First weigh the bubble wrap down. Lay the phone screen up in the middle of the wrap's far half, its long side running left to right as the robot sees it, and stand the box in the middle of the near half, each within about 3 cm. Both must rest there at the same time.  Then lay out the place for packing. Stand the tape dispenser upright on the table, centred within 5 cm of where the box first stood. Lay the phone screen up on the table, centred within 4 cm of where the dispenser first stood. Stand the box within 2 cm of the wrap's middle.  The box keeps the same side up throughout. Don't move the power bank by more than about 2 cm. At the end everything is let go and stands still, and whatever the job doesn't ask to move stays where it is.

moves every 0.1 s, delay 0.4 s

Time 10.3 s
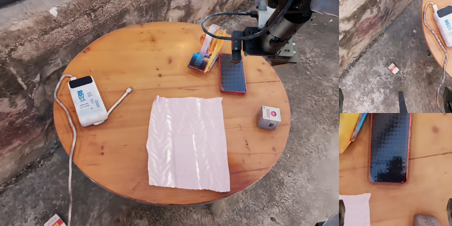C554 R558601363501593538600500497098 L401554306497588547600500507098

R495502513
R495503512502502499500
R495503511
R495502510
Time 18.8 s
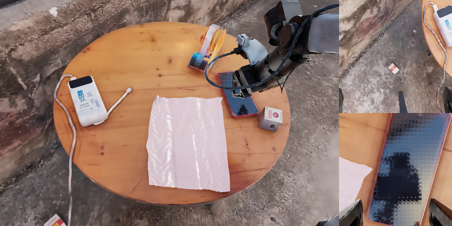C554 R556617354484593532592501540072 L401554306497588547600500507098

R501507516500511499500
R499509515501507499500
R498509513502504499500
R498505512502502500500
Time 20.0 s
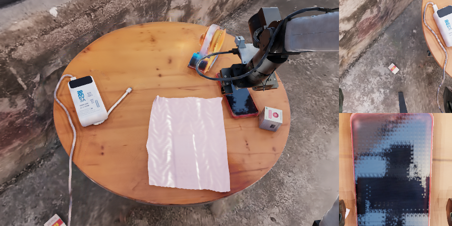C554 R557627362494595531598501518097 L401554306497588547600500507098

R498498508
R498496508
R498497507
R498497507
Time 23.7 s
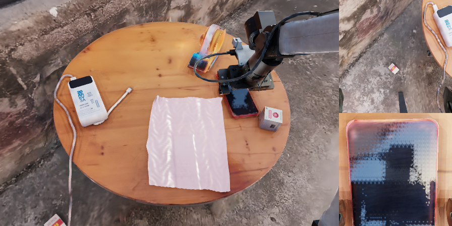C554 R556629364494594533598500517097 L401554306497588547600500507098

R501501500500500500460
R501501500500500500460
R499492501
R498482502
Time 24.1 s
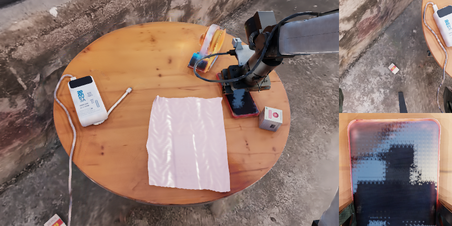C554 R556629364494594533598501517076 L401554306497588547600500507098

R495471501500493499490
R493460499500487500490
R490453496502480500490
R488447492504475501490
R485448484505472502490
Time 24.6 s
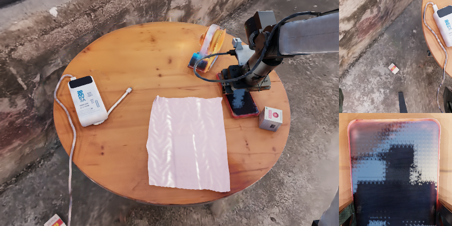C554 R556629364494595532598501518076 L401554306497588547600500507098

R482449479506471503490
R479459475506470503490
R477470468504470503490
R473479466503469503490
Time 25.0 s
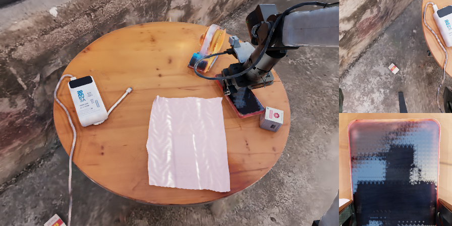C554 R555624360491596526594500533076 L401554306497588547600500507098

R470481469503469504490
R466479475504469504490
R463478479504470505490
R461478483504470505490
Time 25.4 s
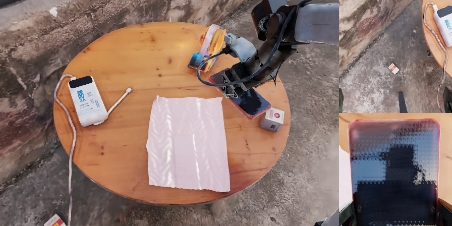C554 R551617353484596524583500556076 L401554306497588547600500507098

R460479484504471505490
R459479489503471505490
R458479494503471505490
R457483499503471506490
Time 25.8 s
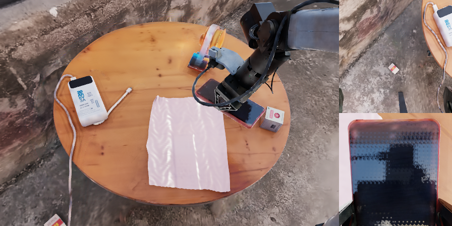C554 R542617345477596517564501577076 L401554306497588547600500507098

R458490499502471505490
R463501496500471505490
R467506495500471505490
R477501496500479505490
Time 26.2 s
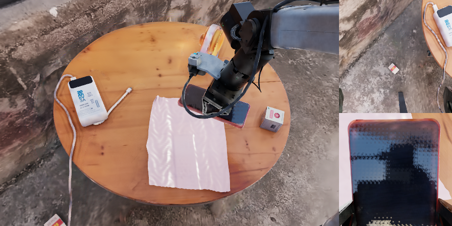C554 R531616341473596511540501592076 L401554306497588547600500507098

R483501497501483505490
R486499500502486506490
R486501502502488506490
R487500502501490506490
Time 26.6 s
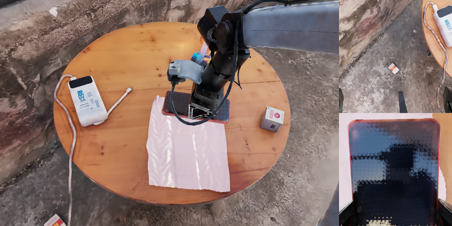C554 R522621341470595503515502599076 L401554306497588547600500507098

R488499501501493506490
R489496501501495506490
R489495500501496506490
R491498498500497505490
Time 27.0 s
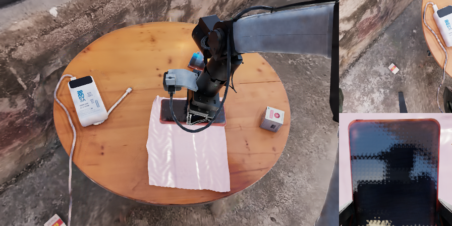C554 R521626340470595499503502600076 L401554306497588547600500507098

R492499496499497505490
R492500495498497505490
R493501495498498504490
R494501495498498504490
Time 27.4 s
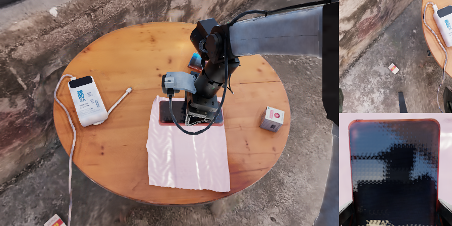C554 R520628342469595500500500600076 L401554306497588547600500507098

R495500494498498503490
R495500494498498503490
R495500494498498503490
R495500494498498503490
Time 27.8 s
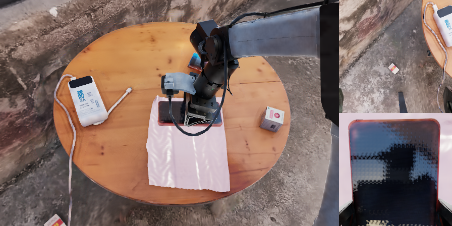C554 R519629342468595500499500600076 L401554306497588547600500507098

R496500494497498503490
R496500494497498502490
R496500494498498502490
R497500495
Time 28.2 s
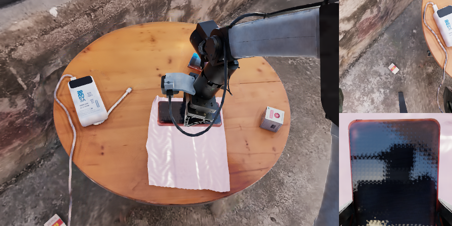C554 R519629342468595500499500600076 L401554306497588547600500507098

R497500496
R497500496
R498500496
R498500497
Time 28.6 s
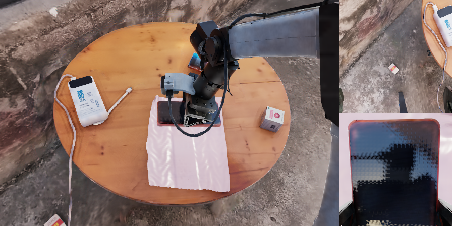C554 R518629342467594500498500600076 L401554306497588547600500507098

R498500497
R498499497
R499499497
R499500497
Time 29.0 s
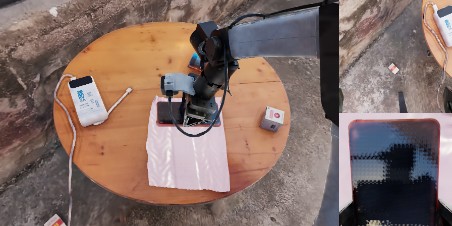C554 R518629341466594499497500600076 L401554306497588547600500507098

R499500498
R499500498
R499500498
R499500498
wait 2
R500500499499501500523
R500499499499501500523
R501500500499501500521
R506499507502502498500
R509499510503502497500
R508499509503502497500
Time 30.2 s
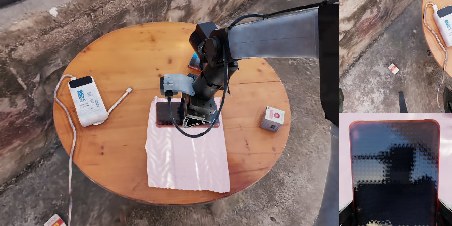C554 R517629340464593497496502600086 L401554306497588547600500507098

R507499509503501497500
R508489508503501497500
R508478507503501498500
R515469505503502498500
R523464502503503499500
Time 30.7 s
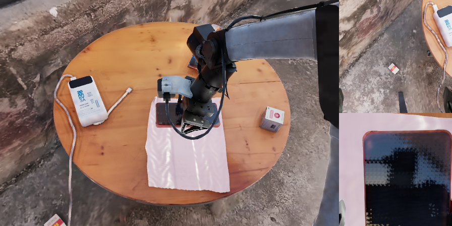C554 R516629338463593495496504600097 L401554306497588547600500507098

R534463500503505499500
R539466500504505499500
R542475496503505498500
R543484491502504497500
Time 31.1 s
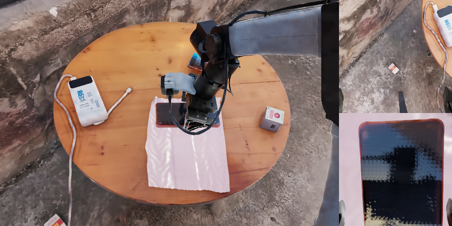C554 R519627339466594495499505600097 L401554306497588547600500507098

R543488490501504496500
R542487492502504497500
R542486493503504497500
R542486493503504497500
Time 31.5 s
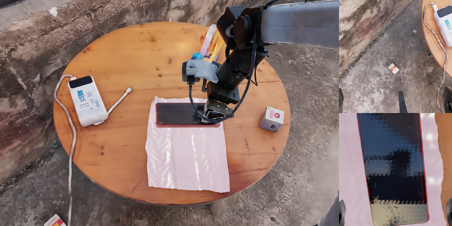C554 R531618340466594500508503600097 L401554306497588547600500507098

R542486492503504497500
R542486492503504497500
R542487491502504497500
R542487491502504496500
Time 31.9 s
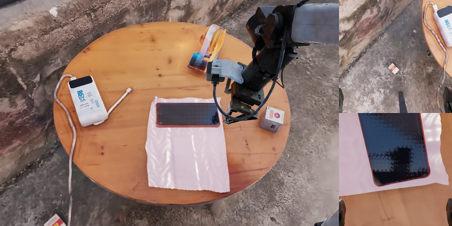C554 R545617339468595501517504599097 L401554306497588547600500507098

R539488491501503496500
R534489491501502497500
R528489492502501497500
R522488494502501497500
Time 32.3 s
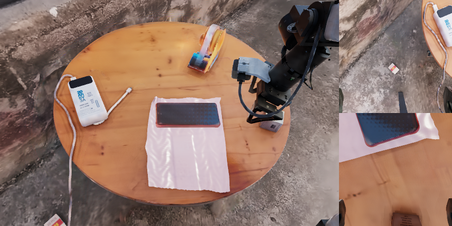C554 R559614338471595505526503597097 L401554306497588547600500507098

R518487496503500497500
R514487497503500497500
R513487499503500498500
R511487500504500498500
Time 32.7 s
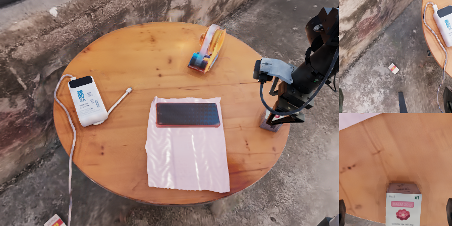C554 R570614336473596505532504595097 L401554306497588547600500507098

R511486501504500498500
R511487501504500497500
R511486501504500497500
R508487501504500497500
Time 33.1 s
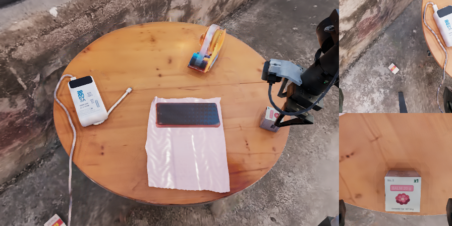C554 R574613335474596505534505594097 L401554306497588547600500507098

R505487501504499498500
R503487501504498498500
R502487501504498498500
R502487502504498498500
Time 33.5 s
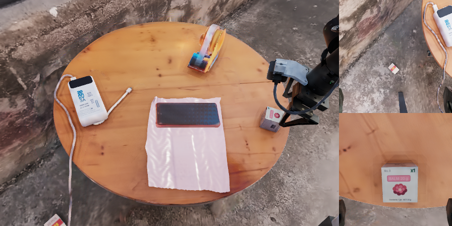C554 R577613335474597505537505593097 L401554306497588547600500507098

R502487502504498498500
R502489502504498498500
R502494501
hold
hold
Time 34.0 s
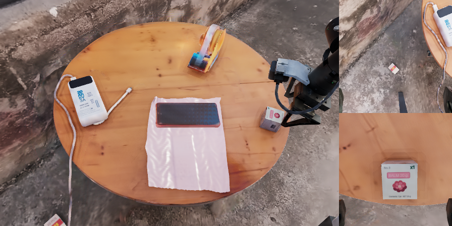C554 R578612335475597506537504593097 L401554306497588547600500507098

hold
hold
hold
R499509500500501500474
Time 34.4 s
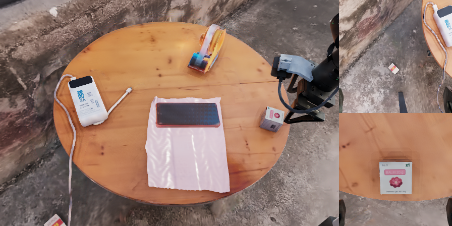C554 R578610335476597509535500594097 L401554306497588547600500507098

R499517501500501500474
R497528501499501500486
R496535501
R496532502
R495530503
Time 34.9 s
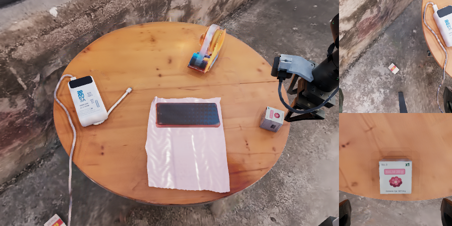C554 R578610335476597509535500594079 L401554306497588547600500507098

R494526504
R493525503
R493524502
R493521501
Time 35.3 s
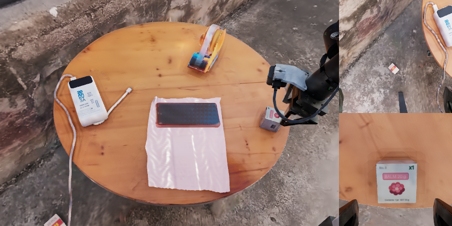C554 R579617335477597508535500593072 L401554306497588547600500507098

R493520500
R493519499
R493518498
R493518498
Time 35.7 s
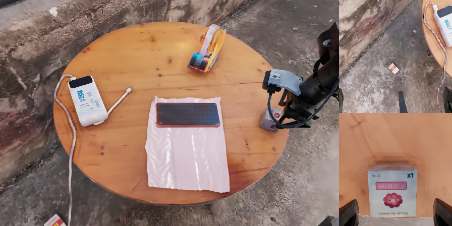C554 R578621336477597509536499593072 L401554306497588547600500507098

R493517498
R493516497
R494514496
R495512496
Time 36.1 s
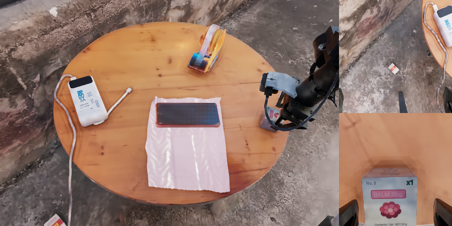C554 R577624337477597510536499593072 L401554306497588547600500507098

R495512496
R495512496
R495512495
R495510496
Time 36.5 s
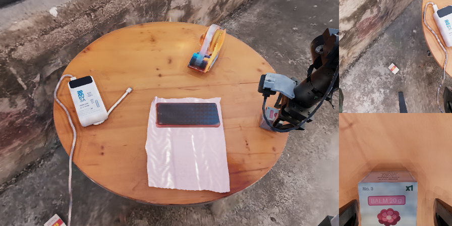C554 R577625337477597511536498593072 L401554306497588547600500507098

R497505498
hold
hold
hold
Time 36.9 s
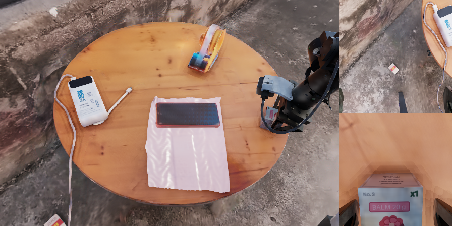C554 R576627337477597509536500593072 L401554306497588547600500507098

hold
hold
R500500499500499500460
R500500499500499500460
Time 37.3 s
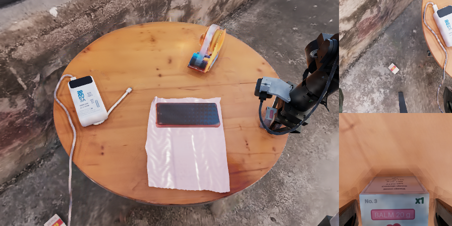C554 R576628336477597508536501593072 L401554306497588547600500507098

R500500499500499500460
R500500499500500500463
R500500499500500500464
R500500499500500500464
R497489498
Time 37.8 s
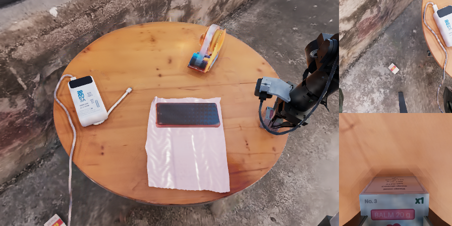C554 R576628336477597508536501593037 L401554306497588547600500507098

R495479497500501500490
R484473492500508500490
R474468489501514500490
R466472487503522500490
R464481483501527501490
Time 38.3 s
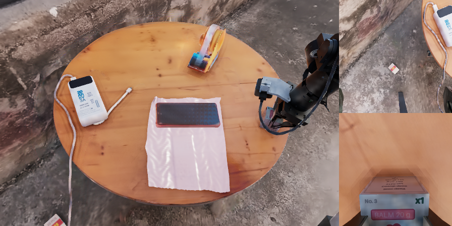C554 R576628336477597508536501593037 L401554306497588547600500507098

R465490484501531501490
R466492489502534500490
R466491493504535500490
R466490496505536500490
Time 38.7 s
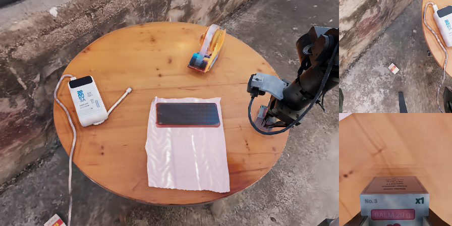C554 R567621331478597510545502589037 L401554306497588547600500507098

R467490497506537500490
R467490496506537500490
R466490496506537501490
R466490496506538501490
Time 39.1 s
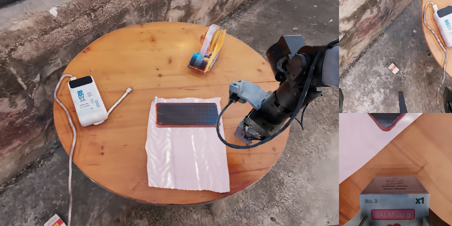C554 R554622322482598511566503575037 L401554306497588547600500507098

R466490496506538501490
R466491495507539501490
R466491495507539501490
R466492497506538501490
